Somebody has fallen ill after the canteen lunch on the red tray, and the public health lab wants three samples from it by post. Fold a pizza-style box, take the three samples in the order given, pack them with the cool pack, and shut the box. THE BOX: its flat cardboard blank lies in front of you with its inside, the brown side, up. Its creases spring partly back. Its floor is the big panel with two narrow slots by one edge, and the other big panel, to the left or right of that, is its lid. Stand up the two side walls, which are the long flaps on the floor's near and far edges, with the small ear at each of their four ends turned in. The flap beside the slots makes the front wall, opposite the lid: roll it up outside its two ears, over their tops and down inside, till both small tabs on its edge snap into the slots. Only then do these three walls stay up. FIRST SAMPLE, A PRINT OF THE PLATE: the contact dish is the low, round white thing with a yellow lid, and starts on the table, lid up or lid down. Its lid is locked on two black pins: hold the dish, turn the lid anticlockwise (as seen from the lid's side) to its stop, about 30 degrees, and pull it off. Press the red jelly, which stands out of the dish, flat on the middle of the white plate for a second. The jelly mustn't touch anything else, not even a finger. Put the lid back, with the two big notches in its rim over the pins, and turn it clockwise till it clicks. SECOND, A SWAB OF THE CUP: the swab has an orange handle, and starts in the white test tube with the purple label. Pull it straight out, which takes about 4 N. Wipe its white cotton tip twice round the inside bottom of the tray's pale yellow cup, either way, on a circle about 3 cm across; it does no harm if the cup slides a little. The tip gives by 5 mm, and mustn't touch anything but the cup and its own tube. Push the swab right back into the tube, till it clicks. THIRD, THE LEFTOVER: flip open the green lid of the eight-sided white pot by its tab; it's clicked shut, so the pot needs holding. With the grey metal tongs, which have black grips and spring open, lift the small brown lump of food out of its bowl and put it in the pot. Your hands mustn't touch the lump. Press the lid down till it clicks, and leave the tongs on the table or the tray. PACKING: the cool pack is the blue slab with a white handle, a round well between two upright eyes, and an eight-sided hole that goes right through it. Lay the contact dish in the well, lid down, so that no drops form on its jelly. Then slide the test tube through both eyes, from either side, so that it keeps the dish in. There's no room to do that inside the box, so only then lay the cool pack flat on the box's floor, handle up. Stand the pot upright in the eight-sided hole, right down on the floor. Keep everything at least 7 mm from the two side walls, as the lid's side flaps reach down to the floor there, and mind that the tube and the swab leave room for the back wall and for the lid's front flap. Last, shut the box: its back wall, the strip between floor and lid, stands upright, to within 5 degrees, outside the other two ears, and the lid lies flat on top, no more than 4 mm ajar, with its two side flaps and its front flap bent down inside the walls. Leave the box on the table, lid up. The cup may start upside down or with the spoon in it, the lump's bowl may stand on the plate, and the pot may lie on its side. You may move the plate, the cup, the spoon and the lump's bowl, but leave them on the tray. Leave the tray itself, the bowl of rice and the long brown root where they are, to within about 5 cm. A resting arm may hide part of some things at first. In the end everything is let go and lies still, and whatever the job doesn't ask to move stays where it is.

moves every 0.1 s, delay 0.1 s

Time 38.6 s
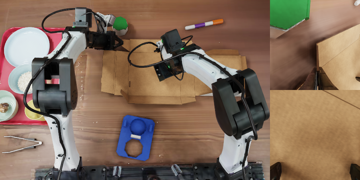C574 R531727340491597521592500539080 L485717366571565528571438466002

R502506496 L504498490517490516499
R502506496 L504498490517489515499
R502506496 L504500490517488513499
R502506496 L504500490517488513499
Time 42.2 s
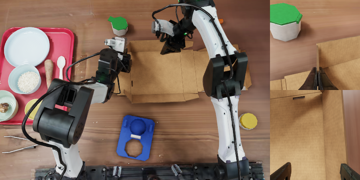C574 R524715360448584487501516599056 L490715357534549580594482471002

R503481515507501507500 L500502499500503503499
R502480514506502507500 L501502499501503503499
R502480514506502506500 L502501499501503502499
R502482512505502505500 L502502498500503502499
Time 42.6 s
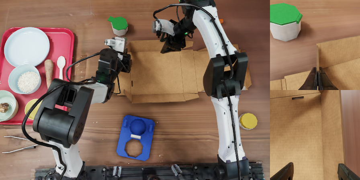C574 R524714361446583488501515599051 L489715357533549580594482471002

R502487509504501503500 L502502498500503502499
R501491505503501503500 L502502498500503502499
R499494502 L502502499
R499496498 L502502499
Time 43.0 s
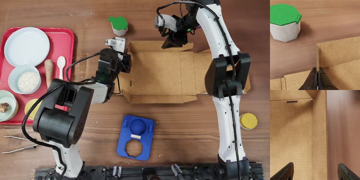C574 R525712364443582493502510599051 L490715357534549580594484470002

R499496496
R500495498
R500494499
R500493499
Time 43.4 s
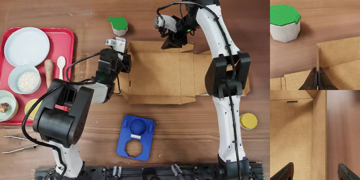C574 R525712364443581492502511599051 L490715357534549580594485470002

R500494500
R500493500
R500493501
R500494501
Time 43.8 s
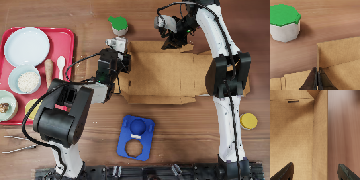C574 R525712363443581492502512599051 L490715357534549580594485469002

R500498501
hold
R500502501
R500502500
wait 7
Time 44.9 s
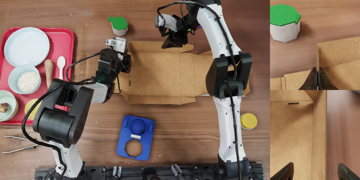C574 R525711363442581492502510599051 L490715357534549580594485469002

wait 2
R500507501
R500514501
R501519500
R502520498
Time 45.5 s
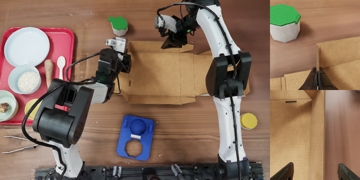C574 R525713364442581493502510600051 L490715357534549580594485469002

R502519499
R502519499
R502513500
R502508499
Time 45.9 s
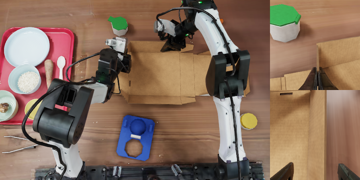C574 R525719364442581493502510600051 L490715357534549580594485469002

R502505500499501499485
R502505499499501499485
R502505500499501499479
R502503500499501499486
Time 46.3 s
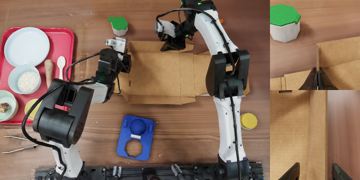C574 R525720363442581493502510599033 L490715357534549580594485469002

R502501499499501499479 L498497495500500500521
R502499496500501499485 L496494490500500500521
R501498493500500500486 L493485484501499498522
R502498493500500499492 L492467485505498496509
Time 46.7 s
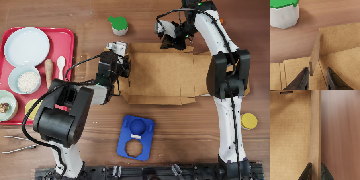C574 R525720362442581492503511599005 L488720352533556576594487468024

R502500495 L485452488500499494500
R502499495501500498500 L480443494495500492500
R501499496 L476439499493501489500
R501499496502499498499 L480435506494502487500
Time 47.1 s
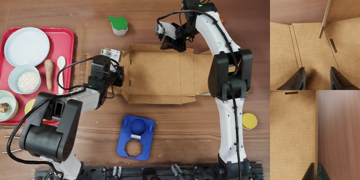C574 R525720361441581493503511599002 L481721341533571563594483470030

R501498498 L484434510496502485500
R501498498 L486437510497501484500
L487447508497500482500
L488454506497499482500
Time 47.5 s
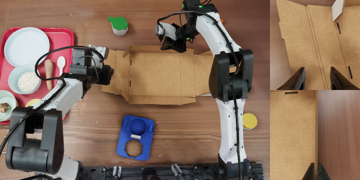C574 R525720360441581493503510599002 L473715335540581543591467476030

L489463505497498481500
L489472505496498480500
L491480505497497480500
L493487506498496482500
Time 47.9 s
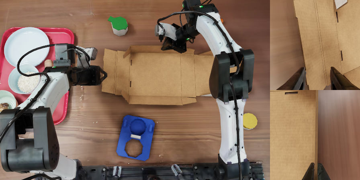C574 R525719360442581493503510599002 L467713330553579531585449485030

L495487507499496485500
L497484509502497489500
L497485511503497491500
L496485512504496492500
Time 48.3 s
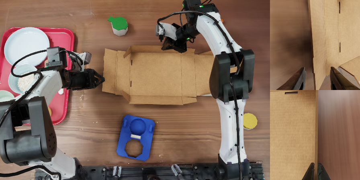C574 R526719360443582494503510600002 L466715326563574525577437492030

L495487511503496492500
L494487510503495493500
L495488509502496493500
L495489509502496493500
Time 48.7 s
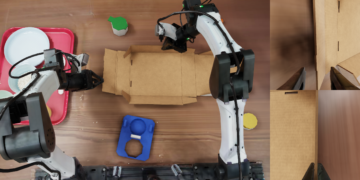C574 R526719360443582494503509600002 L465716325568570524573431495030

L495491508502496494500
L496488511504496496500
L497486512504497497500
L497486511504497498500
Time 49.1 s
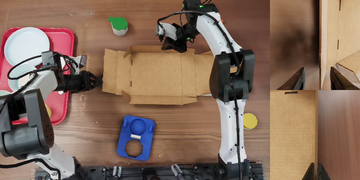C574 R526719360443582494503509600002 L464717324571567523569428498030

L497487512505497499500
L496486514506496499500
L496486513505496499500
L496487512505497500500
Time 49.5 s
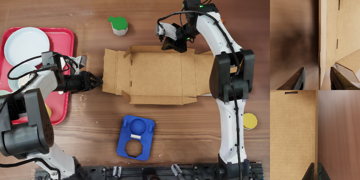C574 R526719360443582494503509600002 L464717324571566523568427498030

L497488510504497500500
L498488509504498500500
L498490507503499500500
L499493505
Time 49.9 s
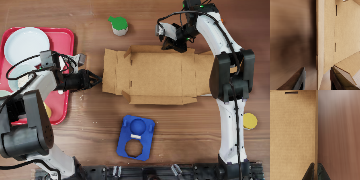C574 R526719360443582494503509600002 L464715326571565526568427498030

L499496504
L500498502
hold
hold
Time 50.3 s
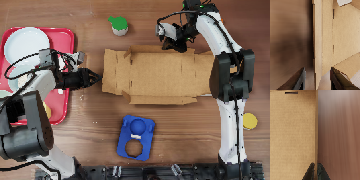C574 R526719360443582494503509600002 L463714327571565527568427498030

hold
R500502500502500500499 L506506502
R500503499504500500499 L513512504
R500503498 L517519506
R501503497 L522526501496500500500
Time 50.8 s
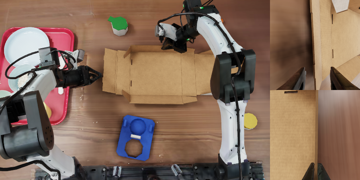C574 R526719361442582497502505600002 L464713331571564531569427494030

R501503498 L519530494492499499500
R501503498 L514532488490499500500
R501502498 L510531486489499500500
R501502498 L509529487491499501500
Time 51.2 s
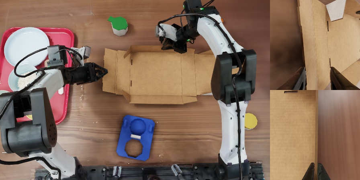C574 R526719361442582498502504600002 L469715334571562532567427493030

R501503499 L508527487492500501500
R501503499 L508525485491500501500
R501503499 L512517483491501501482
R501503499 L516508483492501500482
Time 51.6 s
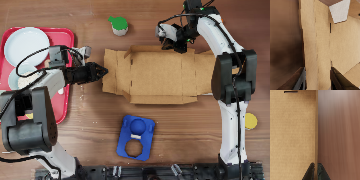C574 R526719361443582498502504600002 L469716335570563533568427494026

R501503499 L516507483493502500479
R500503499 L513507484494502500487
R500503499 L508510485494501500500
R500502499 L505511486494500500500
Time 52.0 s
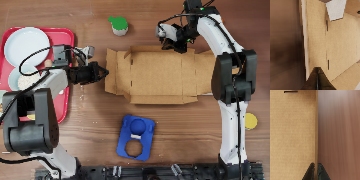C574 R526719361443582498502504600002 L472715334571564531568427495000

R501502499 L504511486495501500500
R500502499 L503509489496501501500
R500502499 L504504494498500509500
R500502499 L505500497499500516500
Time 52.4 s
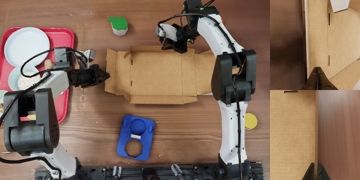C574 R526719361443582498502504600002 L473717331571565528568427498000

R500502499 L504496500501499522500
R500502499 L500496504502498525500
R500502499 L497497507502497527500
L496496511503496528500
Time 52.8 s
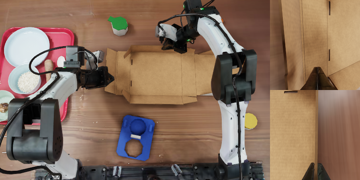C574 R526719360443582498503505600002 L478717327558578524580441497000

L495492516505496529500
L495489518506496529500
L495489518507495529500
L495490518507495529500
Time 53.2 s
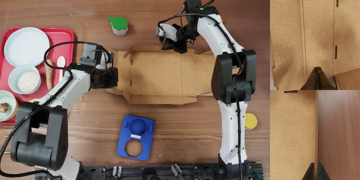C574 R526719360442582497503505600002 L480717326536591522593464495000

L495490517507495529500
L494491518507495529500
L495494517506495529500
L495499516505495530500
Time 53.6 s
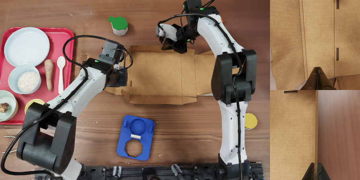C574 R526719360442582497503505600002 L483714327512596525599489493000

L496501515505495530500
L496500515506495529500
L496499515507495529500
L497498516507496529500
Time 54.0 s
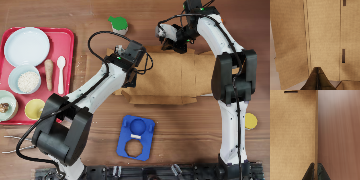C574 R526719360442582497503505600002 L484714327485596525598517493000

L498499516507496529500
L499499516508496529500
L499499515508497528500
L500499515509498528500
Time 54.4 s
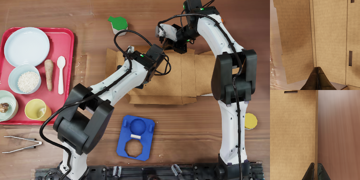C574 R526719360442582497503505600002 L486715327459588524590543493000

L499498516509498520500
L499498516509498512500
L495497515508498498500
L493497514506499489500
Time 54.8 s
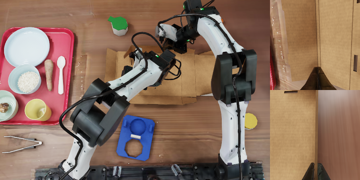C574 R526719360442582497503505600002 L486715328446580527582558495000

L495492507503500490520
L496484501500500495520
L506478498501501499529
L511475495500501500516
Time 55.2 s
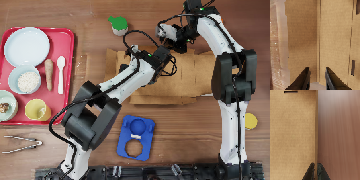C574 R526719360442582497503505600002 L485713328452583528587550498023

L513470491504504493518
L512467487508507485511
L503472477507509482510
L498481470504512483505
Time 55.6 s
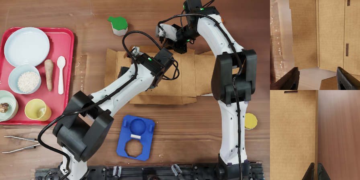C574 R526719360442582497503505600002 L488705323461586532590542496046

L495496466501513485514
L494503463500514485512
L495510466500515485518
L496513469500515485513
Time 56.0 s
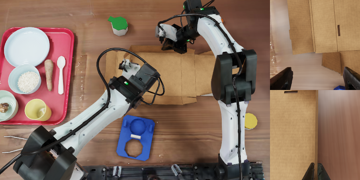C574 R526719360442582497503505600002 L486702310487590541597521486067

L498519477500515486518
L498523484499514487512
L498521490499511490506
L499519494499509493510
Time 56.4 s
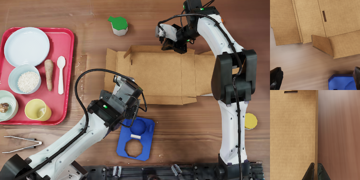C574 R526719360442582497503505600002 L485708303507590543596505474084

L501515498500508494510
L500513500500507496505
L499511500500506497500
L499510501501505497500
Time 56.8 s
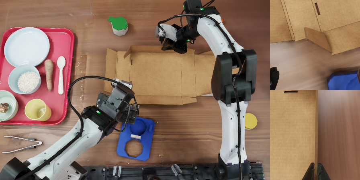C574 R526719360442582497503505600002 L485712302515590542595499469093

L499510502501504496500
L498510502501504497500
L498508502501504498500
L499505502500503499500
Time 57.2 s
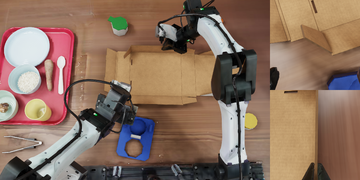C574 R526719360442582497503505600002 L486715302521588542594495465093

L499503502
L499502503
L498502504
L497502504
